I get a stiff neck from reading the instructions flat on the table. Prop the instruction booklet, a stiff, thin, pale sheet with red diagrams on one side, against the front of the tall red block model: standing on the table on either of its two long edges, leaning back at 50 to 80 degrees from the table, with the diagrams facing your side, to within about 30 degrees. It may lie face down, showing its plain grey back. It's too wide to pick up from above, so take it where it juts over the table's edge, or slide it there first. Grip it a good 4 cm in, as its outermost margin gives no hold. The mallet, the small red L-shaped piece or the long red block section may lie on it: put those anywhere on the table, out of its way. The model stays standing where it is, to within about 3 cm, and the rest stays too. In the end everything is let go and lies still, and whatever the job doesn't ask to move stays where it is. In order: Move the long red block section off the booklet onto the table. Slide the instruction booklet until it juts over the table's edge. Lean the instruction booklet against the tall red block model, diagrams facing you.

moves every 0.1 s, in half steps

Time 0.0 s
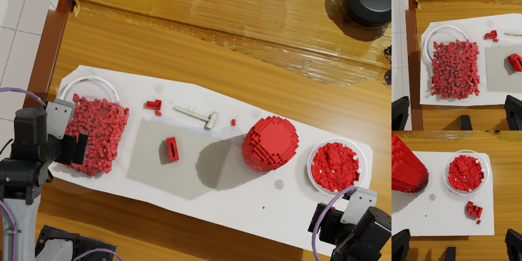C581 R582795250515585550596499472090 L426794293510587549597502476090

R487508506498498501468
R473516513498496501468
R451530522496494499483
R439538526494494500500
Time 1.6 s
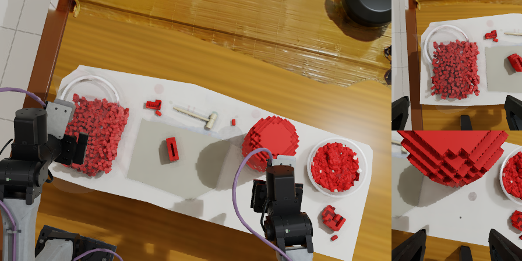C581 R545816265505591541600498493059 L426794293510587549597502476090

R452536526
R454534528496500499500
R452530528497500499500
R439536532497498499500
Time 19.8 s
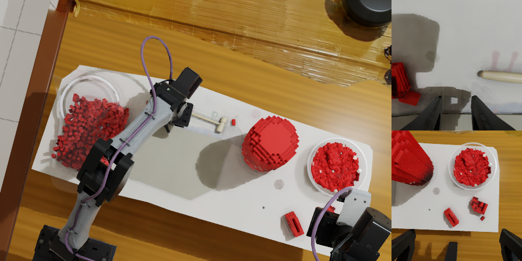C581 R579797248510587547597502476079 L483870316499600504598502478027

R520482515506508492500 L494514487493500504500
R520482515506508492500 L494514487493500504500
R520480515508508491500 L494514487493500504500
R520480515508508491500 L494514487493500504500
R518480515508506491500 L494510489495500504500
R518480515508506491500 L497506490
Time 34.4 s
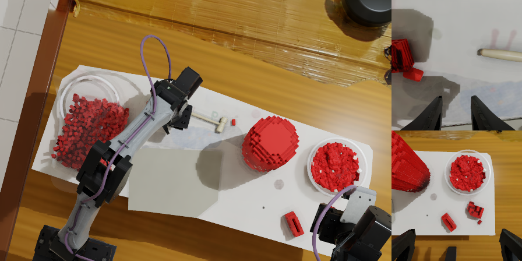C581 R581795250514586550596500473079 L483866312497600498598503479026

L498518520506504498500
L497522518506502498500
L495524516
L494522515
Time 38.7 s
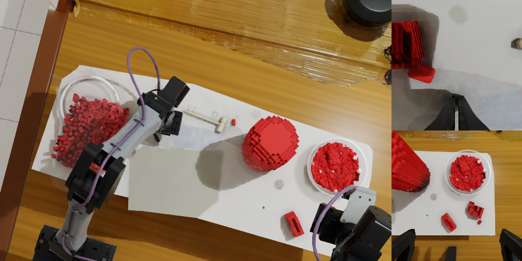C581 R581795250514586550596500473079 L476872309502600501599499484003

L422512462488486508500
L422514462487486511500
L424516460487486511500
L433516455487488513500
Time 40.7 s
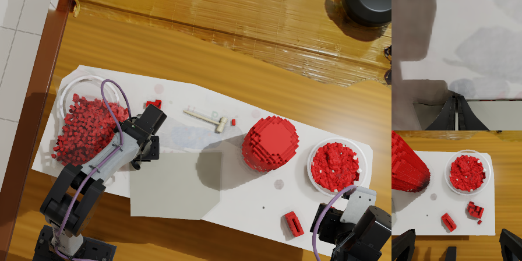C581 R581795250514586550596500473079 L462872289499600497600501505002

L491494452495488504500
L491498452495488504500
L494500456494488502500
L494500456494488502500
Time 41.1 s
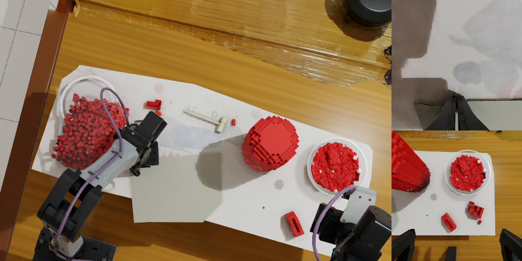C581 R581795250514586550596500473079 L462872285499600498600502509002

L493498452494488502500
L492500450492488502500
L492500450492490502500
L492500456492492502500
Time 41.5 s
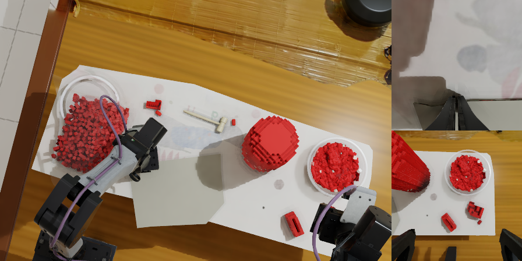C581 R581795250514586550596500473079 L462872282499600499599501514002

L493498458492492502500
L492498456492492502500
L493498458492492502500
L493496458492494502500
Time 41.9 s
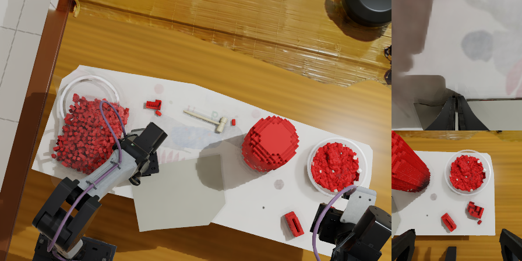C581 R581795250514586550596500473079 L462872280499600499598501517002

L492494463492494502500
L491494467492496502500
L493494471492498502500
L492494475492498502500
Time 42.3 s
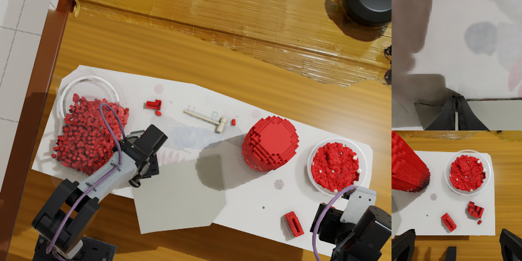C581 R581795250514586550596500473079 L462872278499600498598501519002

L492496475492498502500
L500500500500500500500
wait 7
L501488508
L499476517
L502450520501502502500
L504428526505506503500
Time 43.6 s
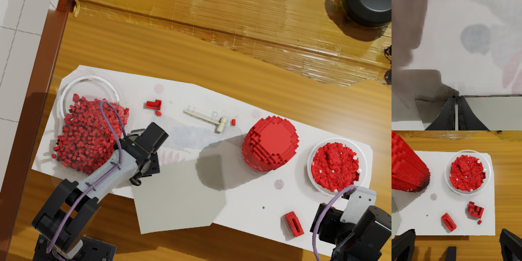C581 R581795250514586550596500473079 L463869279499600497598502519002

L504430505511516509500
L501438483518524515500
L498452463524534522500
L498466456529538524500
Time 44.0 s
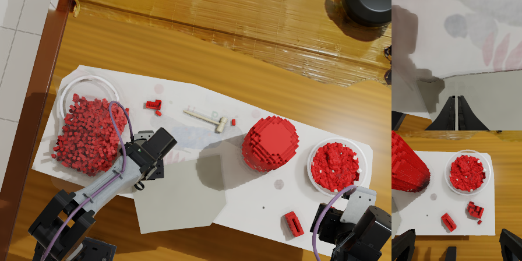C581 R581795250514586550596500473079 L465863276494600504600506507002

L490480457530538528500
L486484464535538529500
L491482471538538526540
L492480475539538523540
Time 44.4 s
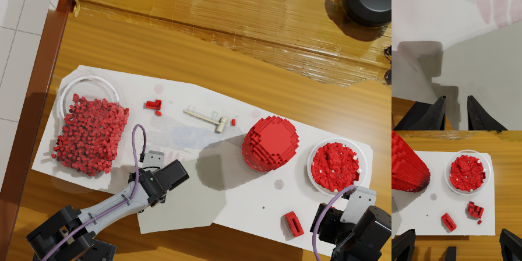C581 R581795250514586550596500473079 L465863266482597517597521485030

L497478478540536521540
L500480481542536520523
L500480479542536518514
L501478479542536518500
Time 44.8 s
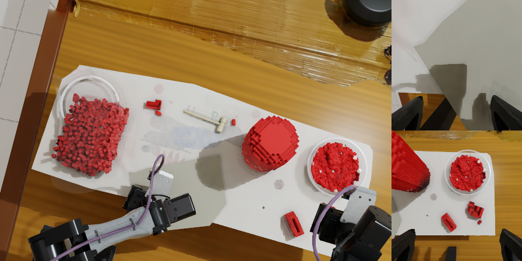C581 R581795250514586550596500473079 L464864258476590535587536467063

L501474479543534515500
L503472476542534514500
L498472473541534516500
L493472473540534519500
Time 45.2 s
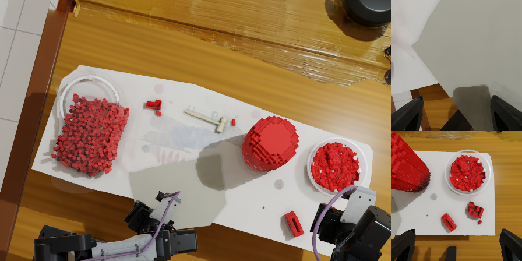C581 R581795250514586550596500473079 L467862250480582554575548454063

L493474473540536519500
L491474471538536521500
L491474471538536521500
L493472473540536521500
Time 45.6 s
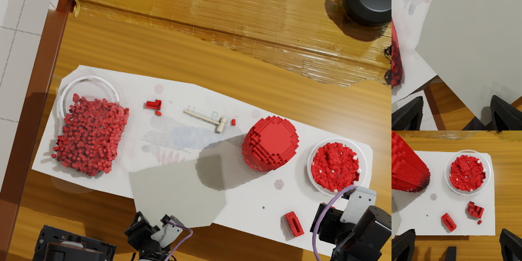C581 R581795250514586550596500473079 L467862243485573567560560448063

L496472474540536519500
L500472475539538517500
L505474475538538515500
L509478476538538515500
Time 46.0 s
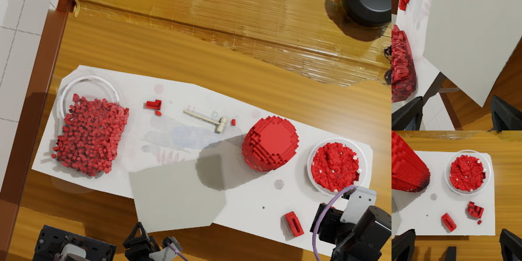C581 R581795250514586550596500473079 L466862235495559581538576447063

L510484478538538515500
L510488480538540515500
L509496482538540515500
L508500485538542515500
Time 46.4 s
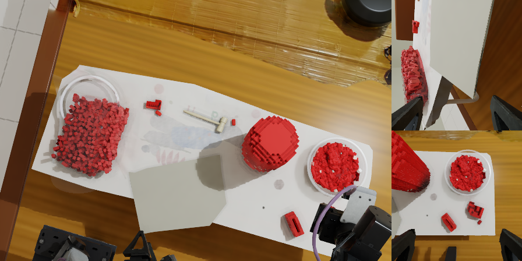C581 R581795250514586550596500473079 L465864231507545589519587454063

L507506489536540514500
L506506494533538512500
L506504498526530508500
L504504501523526505500
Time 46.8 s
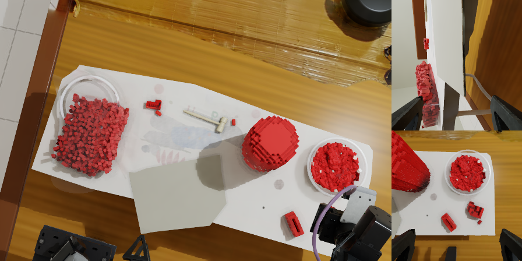C581 R581795250514586550596500473079 L464868229518533593503594466063

L507502502518522503500
L506502500518522503500
L506502500516522503500
L506498500513518502500
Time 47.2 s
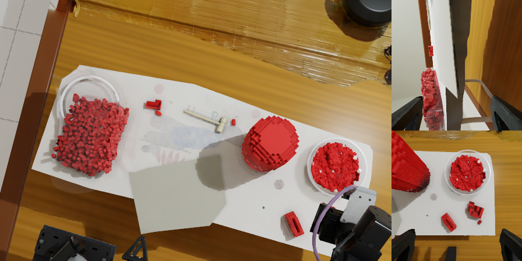C581 R581795250514586550596500473079 L464870229525528593497596472063

L506498500513518502500
L504500501514518504500
L504498501511514503500
L506492500509510501500
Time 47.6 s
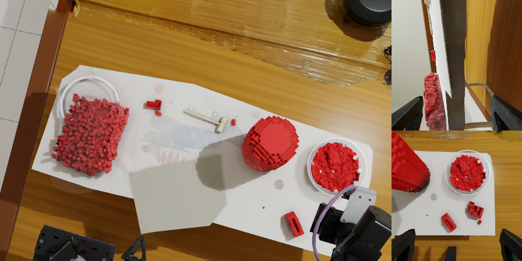C581 R581795250514586550596500473079 L463872229530525592494597476063

L508488499506508498500
L508488499504506499500
L509488501504506499500
L508488499504506499500
L508486499506506498500
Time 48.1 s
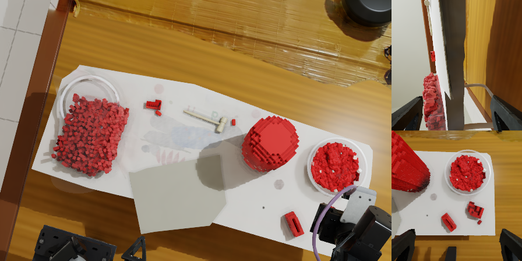C581 R581795250514586550596500473079 L464872229530525592494597476063

L508486499506506500500
L507486502506506500500
L507486502506506500500
L507486502506506500500
L506486500506506500500
L506486500506506500500
L504486501504506501500
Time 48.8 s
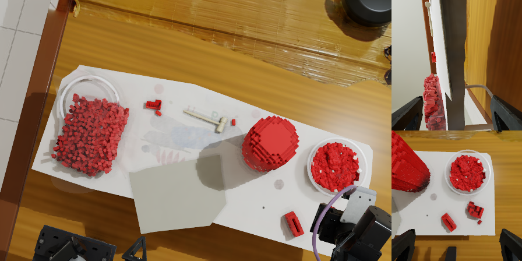C581 R581795250514586550596500473079 L464872229531524592494597476063

L504486501504504501500
L504488501504504501500
L506488500
L504488501
L504488501
L504488501
L504488501
L504488501
L504488501
L504488501
L504488499
L508492512
L512496523
L518500543
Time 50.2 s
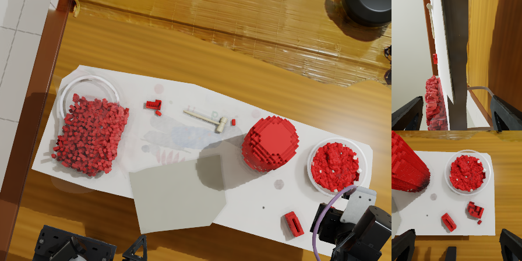C581 R581795250514586550596500473079 L464872231532523592493597478063

L526506555
L532504555499506496500
L540500546498510492500
L548498539498512492500
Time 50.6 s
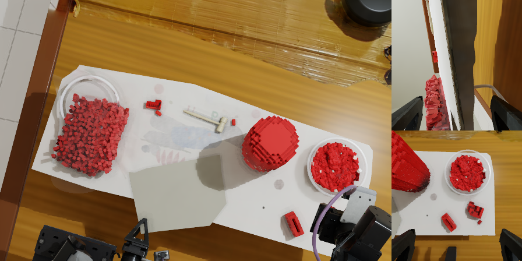C581 R581795250514586550596500473079 L465873242528524593491597478063

L552498538497512490500
L551498528499510490500
L550496519501510489500
L547494504503510489467
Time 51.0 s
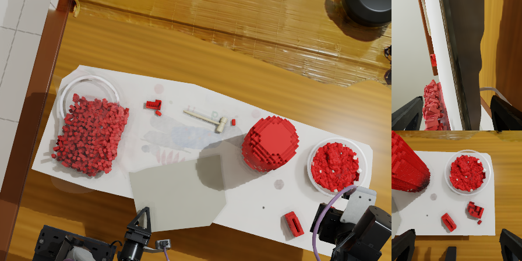C581 R581795250514586550596500473079 L465874249529525592488597477063

L544490494502508487467
L535486493502506487481
L527486493502504487500
L522484495502502487500
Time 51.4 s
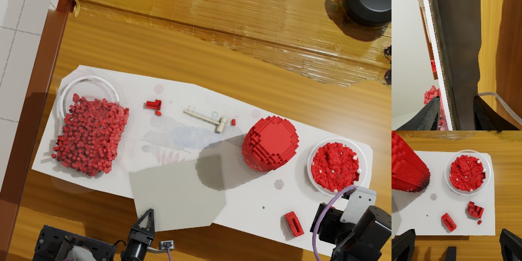C581 R581795250514586550596500473079 L469874249532525591487597478031

L518484496502500487500
L518478496500500487469
L518474496500500487469
L516462497500500487487
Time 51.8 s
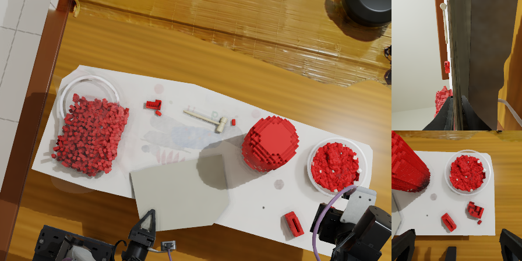C581 R581795250514586550596500473079 L471868249535514593497599486004

L504490494485500505500
L498484494485500511500
L498472494487500511500
L497454497489500512500
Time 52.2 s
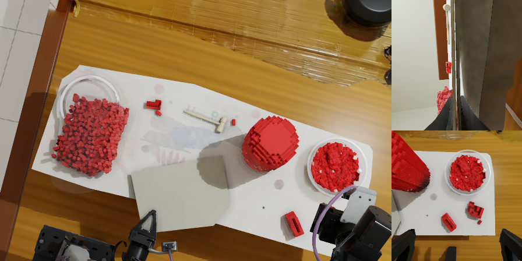C581 R581795250514586550596500473079 L471864249535518592497598482003

L496436499491500511498
L496438499494500508498
L496446499498500507498
L496470501501500508498
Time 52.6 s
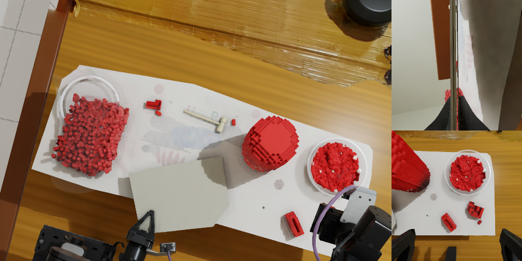C581 R581795250514586550596500473079 L471855248534523591494597478003

L502482499
L506488498
L510490497
L513490496498500492498
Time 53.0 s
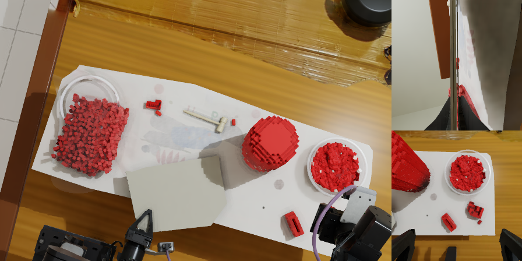C581 R581795250514586550596500473079 L469854249533523592489597479003

L513490496497500490498
L513490496497500490498
L513490496497500490498
L513490496497500490498
L513490496497500490498
L513490496497500490498
L513490496497500490498
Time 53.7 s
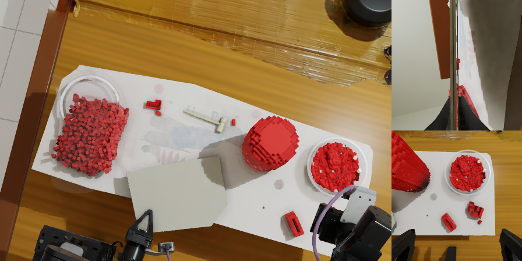C581 R581795250514586550596500473079 L470854249533523591490597479003

L511492496498500492498
L508496498
L504498499
L504498499
L504498499
L504498499
L504498499
L504498499
L504498499
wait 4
L508494498495500497498
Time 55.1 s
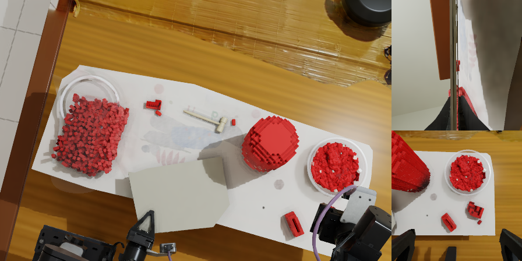C581 R581795250514586550596500473079 L471853248534524591492597478003

L515488495488500495498
L529474493475500495498
L539464491463502497498
L544460494456506500498
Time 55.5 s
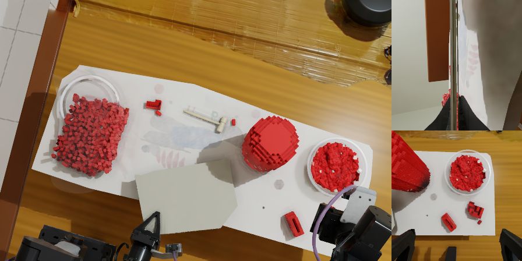C581 R581795250514586550596500473079 L476847247536533588501594465003

L544462494451510503498
L540474500451514510498
L541480503449518510498
L543486509446522509498
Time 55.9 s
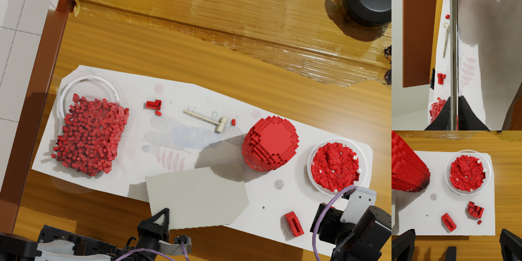C581 R581795250514586550596500473079 L482839250537552577504582443003

L545488510443524506498
L549488514442526504498
L553490514441528500498
L551492515441530498498
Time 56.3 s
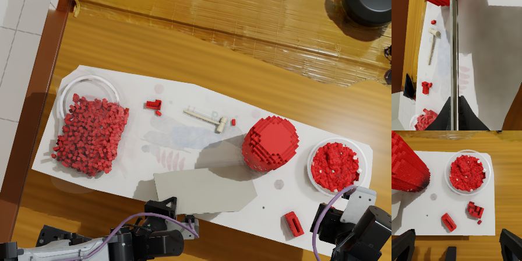C581 R581795250514586550596500473079 L487835257540570559503563423003

L553494514438530497498
L551500513439532499498
L552500510436532498498
L549502507436532498498
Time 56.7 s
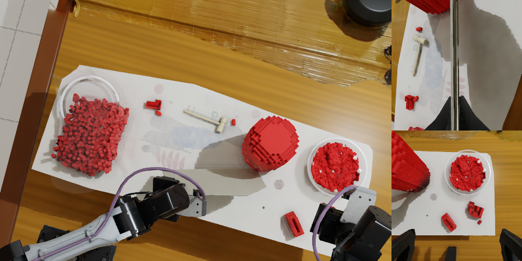C581 R581795250514586550596500473079 L493833265543583535500539408003

L547502504436530496498
L546504500436530496498
L546506498436528496498
L550510498436528496498
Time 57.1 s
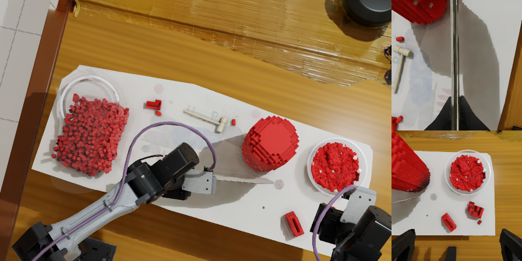C581 R581795250514586550596500473079 L498833271544589511494515401003

L550514498434526496498
L552524500432524497498
L551530500432522497498
L534524487448518496498
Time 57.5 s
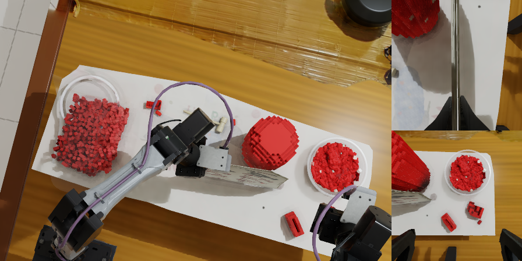C581 R581795250514586550596500473079 L508836278543588481487486402003

L524526484454514494498
L519522481460512494498
L527522493464510493498
L521522493470508493498
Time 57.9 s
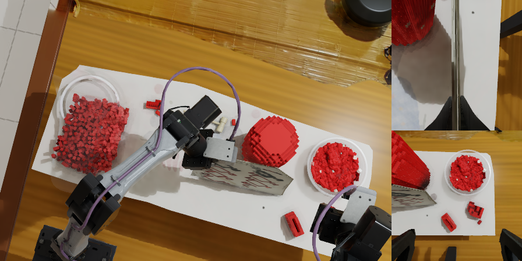C581 R581795250514586550596500473079 L511840279542585469484473405003

L511522488475506495498
L509518489479506494498
L511518494483506493498
L511522496485504492498
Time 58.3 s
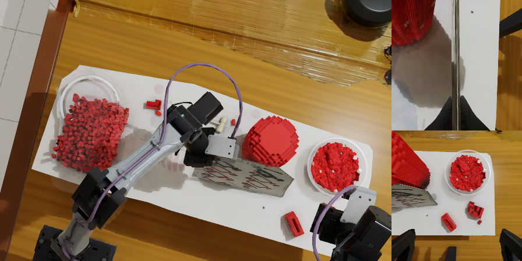C581 R581795250514586550596500473079 L511842280542584465483469406003

L509524495485504492498
L509524495485504494498
L510528497487504494498
L511528496488504495498
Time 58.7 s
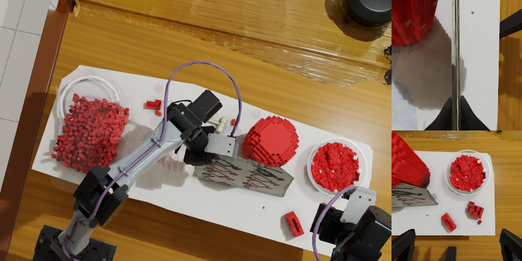C581 R581795250514586550596500473079 L512843280543583463483468407003

L509524495488504495498
L509522495491504497498
L506522494491504497498
L506522494491502497498
L506522494491502497498
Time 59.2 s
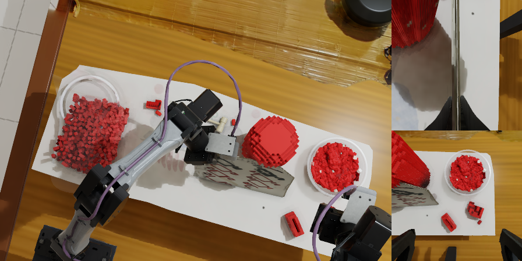C581 R581795250514586550596500473079 L512843281543582463482467407003

L506522492491502497498
L506522492489504497498
L503522491489502499498
L503522491489502499498
L503520491489502499498
L503520491489502499498
L503520491489504499498
L503520491489504499498
L503520491489502499498
L503520491489502499498
L503520491489502499498
L503520491489502499498
L503520491489502499498
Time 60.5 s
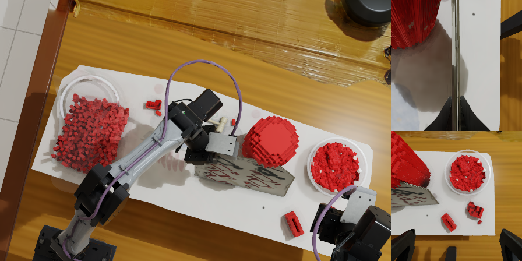C581 R581795250514586550596500473079 L512843281544582463482467407003

L503520491489502499498
L503518491491502499498
L501514491494502500498
L500510494
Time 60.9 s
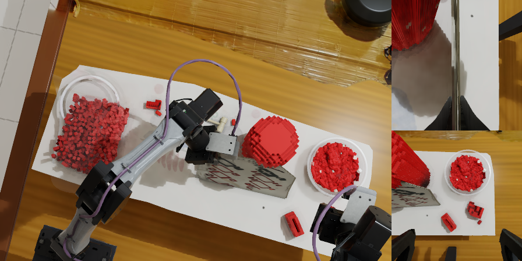C581 R581795250514586550596500473079 L513845281545580460482465408003

L498508494
L498508494
L498508494
L498508494498502501528
L498508494498502501528
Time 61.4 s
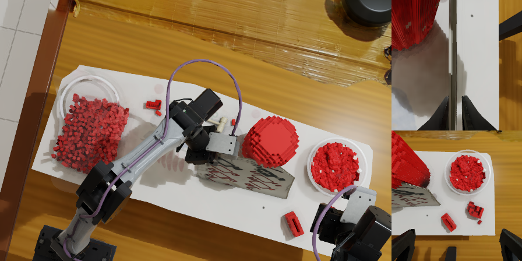C581 R581795250514586550596500473079 L513845281544580460482464408019

L496506495498502501520
L499504496
L498502494
L498502494
L495496497
L492490501
L484474509
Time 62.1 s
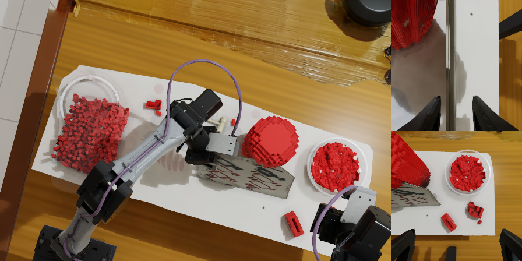C581 R581795250514586550596500473079 L513845280544580459481464409029

L476458518
L469442529
L463436529
L456434521
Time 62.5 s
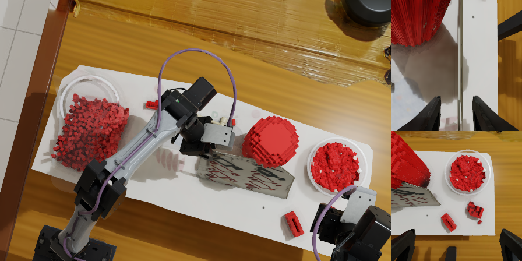C581 R581795250514586550596500473079 L509837286546580461481466408029

L454434513496504501500
L450430502499504496500
L449426493501504491500
L457432485503504489500
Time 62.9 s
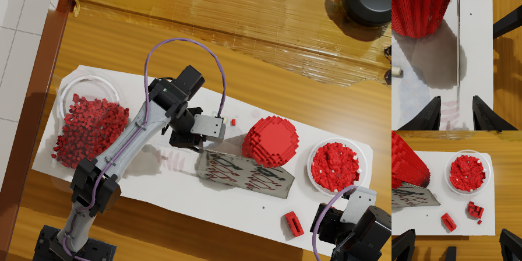C581 R581795250514586550596500473079 L503831290546580461481466408029

L466422480506502485500
L480430477506502485500
L489444478503502489500
L494462483501502491500
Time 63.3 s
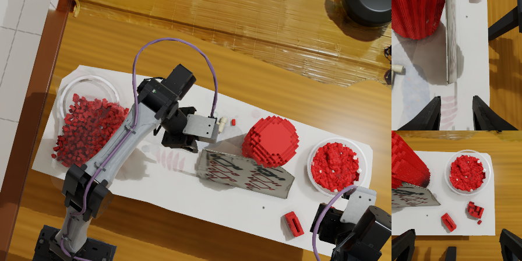C581 R581795250514586550596500473079 L501825289548579463479469407029

L493472485500502494500
L494472487500500494500
L494472487500500494500
L496472487500500494500
L496472487500500494500
L496472487500500494500
L496472487500500494500
